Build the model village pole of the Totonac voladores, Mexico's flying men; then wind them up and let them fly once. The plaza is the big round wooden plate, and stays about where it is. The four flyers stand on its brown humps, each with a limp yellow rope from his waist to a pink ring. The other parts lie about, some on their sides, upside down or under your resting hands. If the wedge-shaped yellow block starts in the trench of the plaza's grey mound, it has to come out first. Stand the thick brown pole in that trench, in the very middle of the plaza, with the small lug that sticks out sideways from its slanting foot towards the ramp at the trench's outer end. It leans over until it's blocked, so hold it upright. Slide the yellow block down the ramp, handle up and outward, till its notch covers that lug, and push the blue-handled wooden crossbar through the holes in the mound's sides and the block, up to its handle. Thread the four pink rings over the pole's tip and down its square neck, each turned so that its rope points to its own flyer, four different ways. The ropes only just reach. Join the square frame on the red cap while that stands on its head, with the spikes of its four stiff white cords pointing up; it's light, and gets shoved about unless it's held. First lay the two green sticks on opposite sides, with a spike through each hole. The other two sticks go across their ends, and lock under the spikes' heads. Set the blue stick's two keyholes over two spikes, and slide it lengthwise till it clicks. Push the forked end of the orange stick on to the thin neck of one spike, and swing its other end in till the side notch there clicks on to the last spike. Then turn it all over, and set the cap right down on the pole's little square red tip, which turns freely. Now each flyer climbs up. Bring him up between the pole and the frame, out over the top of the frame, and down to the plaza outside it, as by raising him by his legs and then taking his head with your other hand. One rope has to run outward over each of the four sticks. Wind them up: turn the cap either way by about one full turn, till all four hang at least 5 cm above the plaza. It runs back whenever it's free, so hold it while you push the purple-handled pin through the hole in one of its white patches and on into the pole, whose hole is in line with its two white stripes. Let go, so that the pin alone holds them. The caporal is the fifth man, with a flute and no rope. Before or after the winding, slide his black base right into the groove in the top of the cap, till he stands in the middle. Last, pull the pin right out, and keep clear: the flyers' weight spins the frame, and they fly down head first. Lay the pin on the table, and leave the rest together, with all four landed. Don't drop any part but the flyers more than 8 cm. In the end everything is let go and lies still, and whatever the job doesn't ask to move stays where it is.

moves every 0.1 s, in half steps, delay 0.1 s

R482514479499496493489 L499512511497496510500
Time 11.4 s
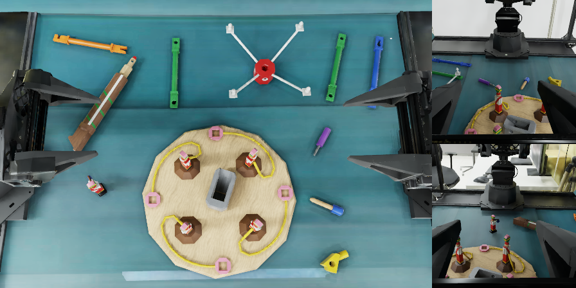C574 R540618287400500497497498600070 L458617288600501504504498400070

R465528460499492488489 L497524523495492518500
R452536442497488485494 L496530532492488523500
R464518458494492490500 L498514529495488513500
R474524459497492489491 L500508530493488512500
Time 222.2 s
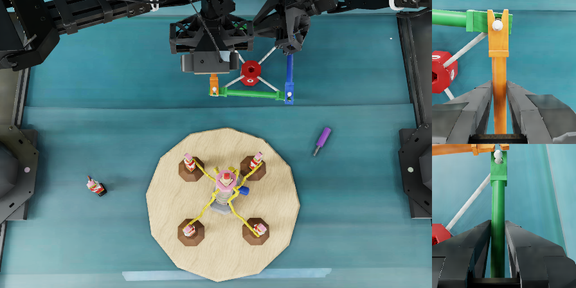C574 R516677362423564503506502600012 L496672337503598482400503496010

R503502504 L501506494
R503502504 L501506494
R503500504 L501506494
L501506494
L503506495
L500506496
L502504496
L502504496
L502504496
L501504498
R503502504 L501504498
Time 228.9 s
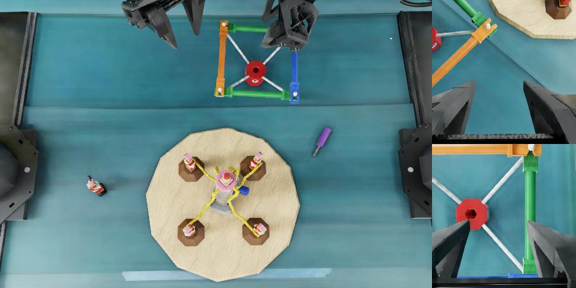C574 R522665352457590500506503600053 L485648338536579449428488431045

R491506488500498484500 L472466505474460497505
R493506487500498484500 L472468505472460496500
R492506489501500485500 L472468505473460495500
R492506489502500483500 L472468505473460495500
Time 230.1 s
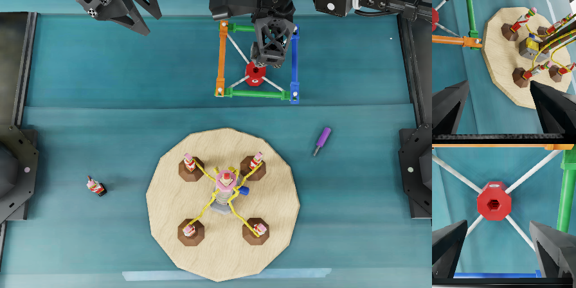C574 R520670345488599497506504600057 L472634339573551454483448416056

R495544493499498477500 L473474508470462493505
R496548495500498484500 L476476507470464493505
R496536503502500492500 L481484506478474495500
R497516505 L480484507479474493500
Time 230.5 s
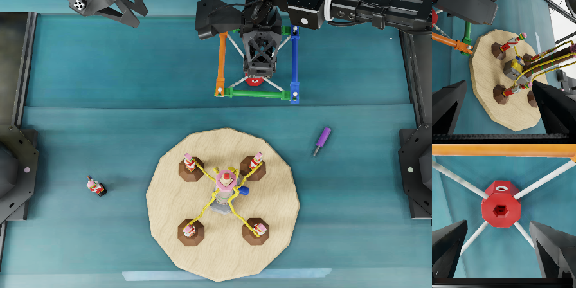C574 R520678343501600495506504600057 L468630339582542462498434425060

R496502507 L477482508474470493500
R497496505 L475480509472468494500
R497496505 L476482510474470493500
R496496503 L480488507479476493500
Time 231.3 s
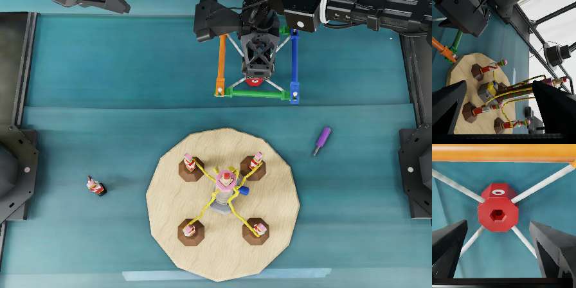C574 R520679343501600497506503600058 L463624340593529476511418443060

L484492509484480496500
L486496509488486498500
L491502509492492498500
L493506508496494500500
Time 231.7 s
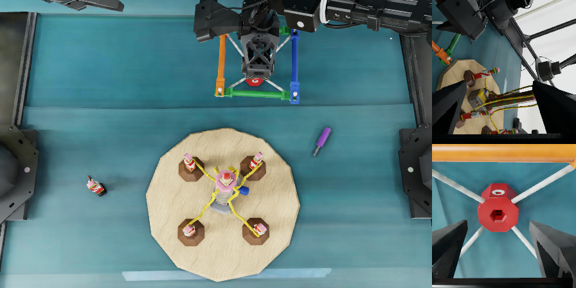C574 R520679343501600497506503600057 L461623340595526481513415450060

L496506507
L496506507
L496506507
L497504505
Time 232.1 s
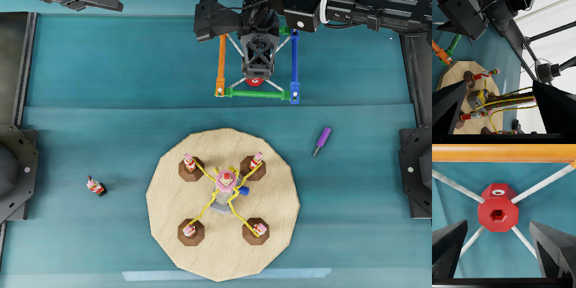C574 R520679343501600497506503600057 L461623340595526482514414451060

L497504505
L498504504
hold
hold
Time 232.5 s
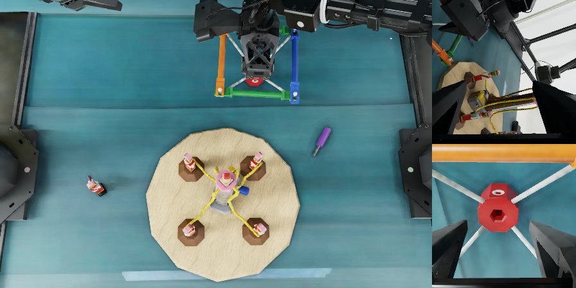C574 R519679343501600497506503600058 L460623341595525483514414451060

hold
R505518498 L530510496
R508536498502502501500 L558516490
R514544496 L571516482
R515546494 L569512478503506499500
R512544495 L562506486
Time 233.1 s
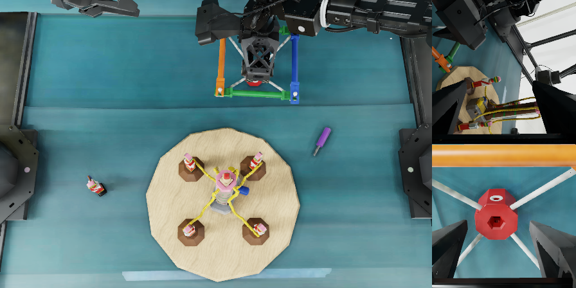C574 R519683344499600499507501600058 L468626340595526484516413454060

R509538496 L541498492504502497500
R509530496 L522492496
R509524496 L510488499506502497500
R509518496 L507488499506502497500
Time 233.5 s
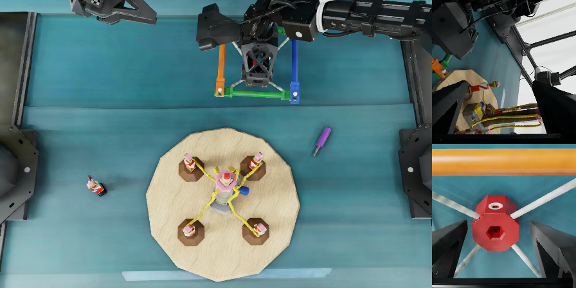C574 R520687344499600499507501600058 L474628338595526483516412454060

R510516494 L507488499505502498500
R509514496 L507488499505502498500
R510514494497500496475 L505490498
R509512496497500496475 L505494496
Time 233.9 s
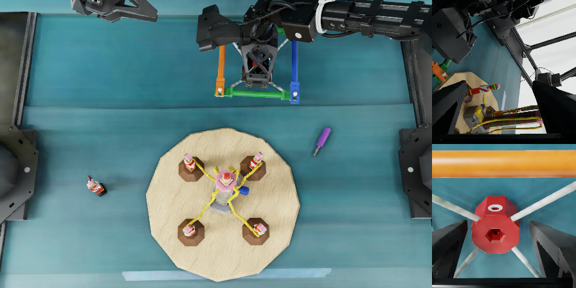C574 R520688344499600499507501600052 L474627339595525484515413453060

R510512494497500496486 L502496496
R509510496499500497491
R508510498499500497491
R506510497499500497491
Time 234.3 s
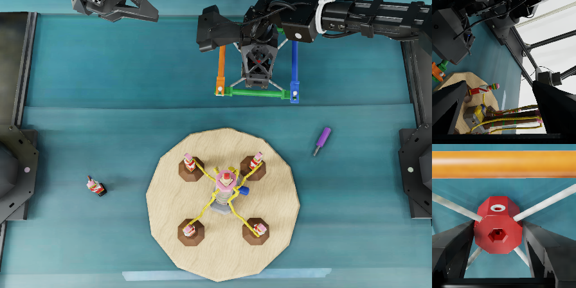C574 R520688343499600499507501600042 L475627338595525483514413452060

R508510498
R509510496
R506480497
R506448497499500502490
R505454498
R487440502510500519490
R477436501517498532490
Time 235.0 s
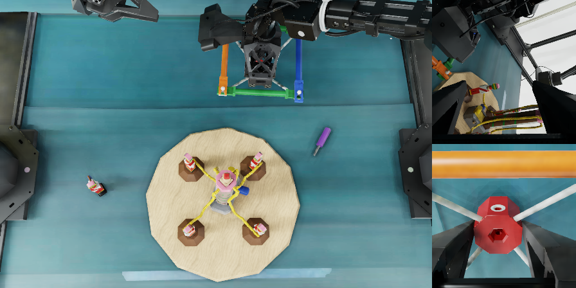C574 R521685342500600498507502600042 L475627338595525483514413452060

R471436498519498540490
R471440495520498543490
R472446494522498544490
R472446496522496544490
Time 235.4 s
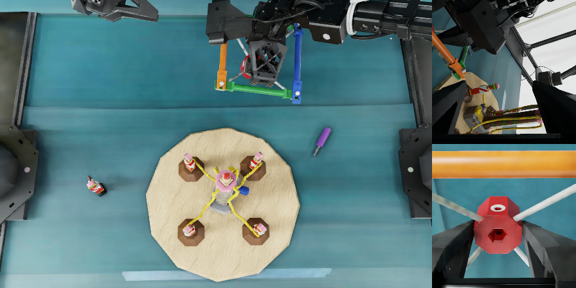C574 R517677342479597508507493599042 L475627338595525483514413452060

R471444495522496544490
R471446495522496544490
R471446498522498544490
R471446498522498544490
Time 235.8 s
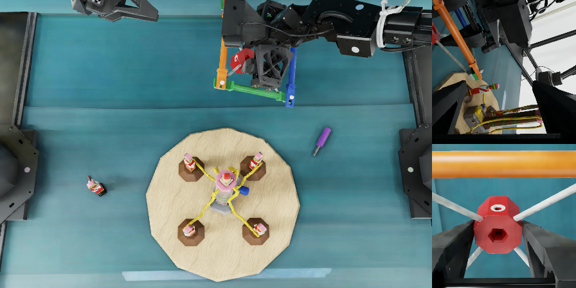C574 R512671342456588519509483598042 L475627338595525483514414452060

R471444495522498544490
R471444495522498544490
R472444494520498543490
R471444495519500544490
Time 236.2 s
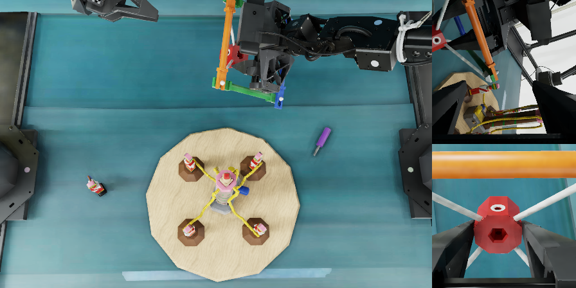C574 R507664341436572527512474596042 L475627338595525483514414452060

R478450502518506537490
R482458499512500532490
R480456498513496534490
R476450494520492538490
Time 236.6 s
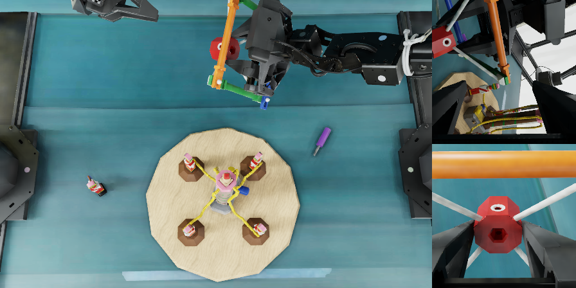C574 R502658340424555535521470593042 L475627338595525483514414452060

R472444494526492541490
R471444491523496542490
R471452491521498541490
R474458493518500542490
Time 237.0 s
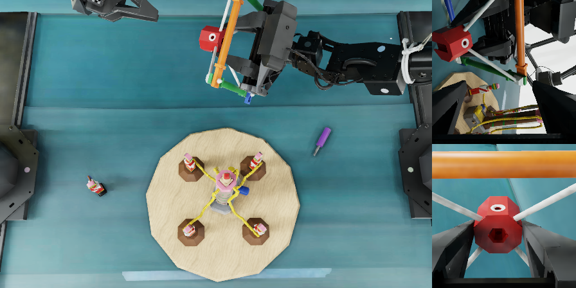C574 R497649340412530538526464590042 L475627338595525483514414452060

R474460493518500542490
R475460496519502540490
R476462494518502539490
R484472496513502527490
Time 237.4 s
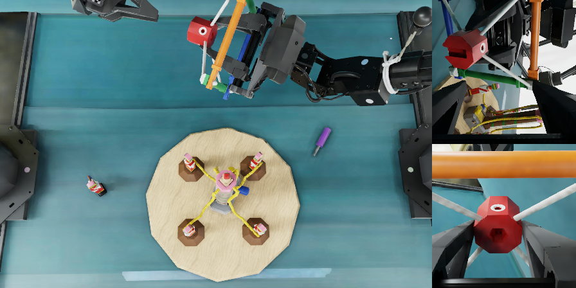C574 R493642338408504540536463586042 L475627338595525483514414452060

R483468498513500525490
R484468500513502525490
R483468498513502525490
R488476498508500518490
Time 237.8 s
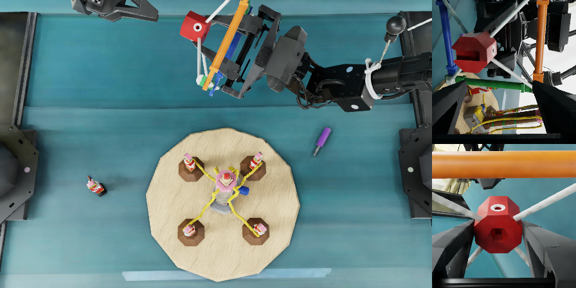C574 R490638338409487540542463583042 L475627338595525483514414452060

R489480499508500515490
R490478501508502518490
R489476499510502519490
R488474496510500519490
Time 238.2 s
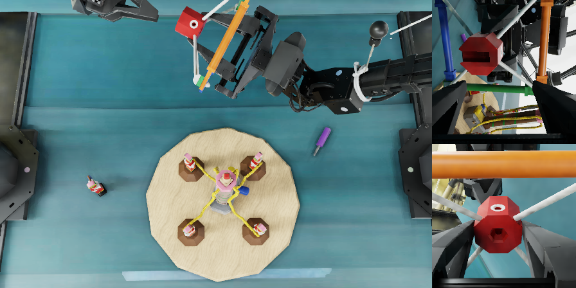C574 R488635338411477540546464581042 L475627338595525483514414452060

R488476496508500518490
R492482498507502513490
R494488499505500507490
R496492500
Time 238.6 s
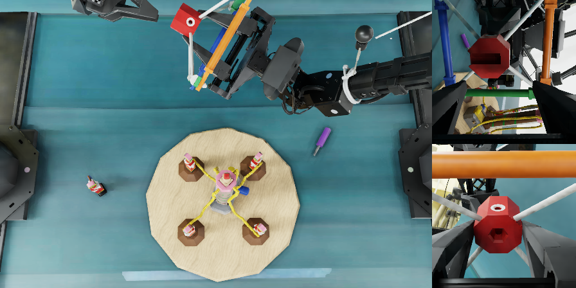C574 R487633337413469539549465580042 L475627338595525483514414452060

R497492501
R499490502
R499490502
R499494502
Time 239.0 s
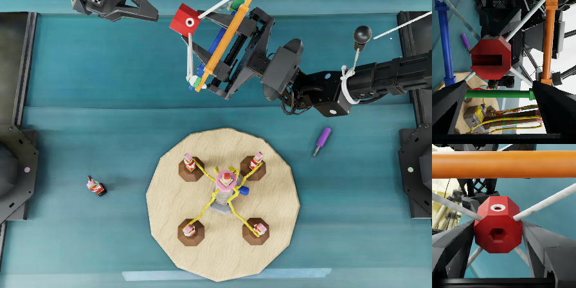C574 R487632337414468539549465580042 L475627338595525483514414452060

R499496502
hold
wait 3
L515506501499502497500
L529512502
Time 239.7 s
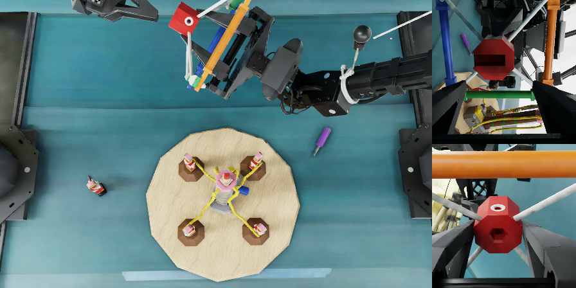C574 R486631337414467539549464580042 L475627338595525483514414452060

L535518503
L531516505
L519514506
L518510505
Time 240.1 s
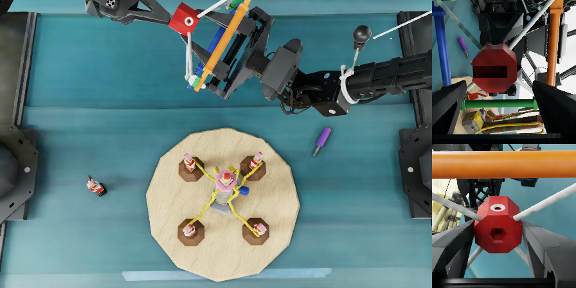C574 R486632337414467539549464580042 L480628338595524482512413452060

L517510502
L520510502
L517508502
L515508501
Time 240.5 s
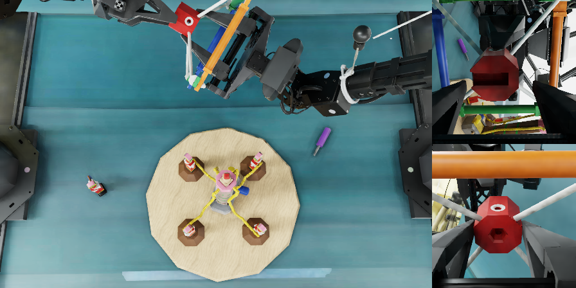C574 R486632337414467539549464579042 L482629338596524482512413452060

L514508503
L512506502
L508506502
L507506504
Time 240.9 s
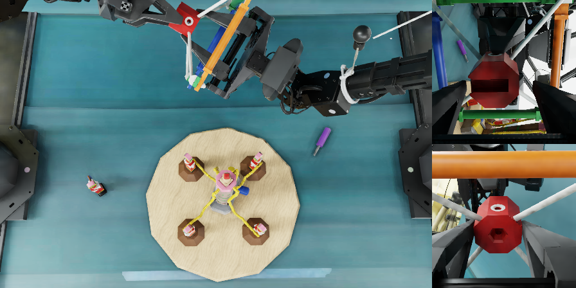C574 R486632337414467539549464579042 L484629338596524482512413452060

L504506505
L504506505498500499473
L503506504498500499473
L503506504497500501484
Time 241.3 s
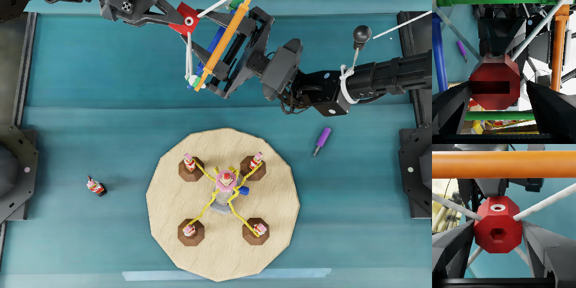C574 R486631337414467538549464579042 L484630338596523482512413452045

L503500499498500499491
L503502499498500499492
L503502499498502499492
hold
hold
